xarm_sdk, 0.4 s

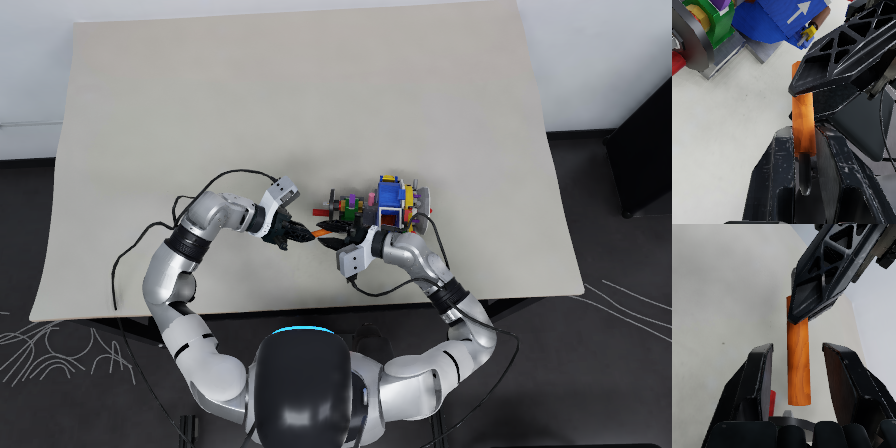R 294 -10 155, 31 90 -32, 64 5 77, 29. L 287 17 162, -6 -77 -64, -70 -42 58, 11. Camera -10 -36 1051, 34 0 -94, -1 -100 -1
right.set_servo_cartesian([293.6, -10.1, 155.0, 112.4, -33.9, 147.9])
right.set_gripper_position(298)
left.set_servo_cartesian([286.8, 17.2, 162.2, 137.9, -30.9, -34.2])
left.set_gripper_position(117)

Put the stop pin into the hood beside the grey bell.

right.set_servo_cartesian([293.7, -10.1, 155.0, 112.4, -33.9, 148.3])
right.set_gripper_position(0)
left.set_servo_cartesian([286.6, 17.0, 162.1, 137.8, -30.9, -34.1])
left.set_gripper_position(0)
